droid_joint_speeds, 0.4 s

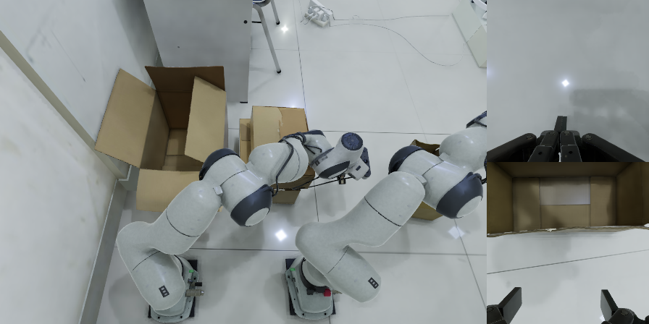R joints -44 46 -32 -65 25 104 -153, 337 -924 230, 3 2 -100, 98 -20 2, 88. L joints -53 47 -9 -82 9 142 28, 392 -428 87, 10 -21 -97, -99 4 -11, 1. Camera -116 20 1165, 47 -3 -88, -2 -100 2

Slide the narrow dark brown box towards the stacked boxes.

[0.01, -0.02, 0.00, -0.04, -0.01, 0.02, 0.00, 0.00, 0.00, 0.00, 0.00, 0.00, 0.00, 0.00, 0.00, 1.00]
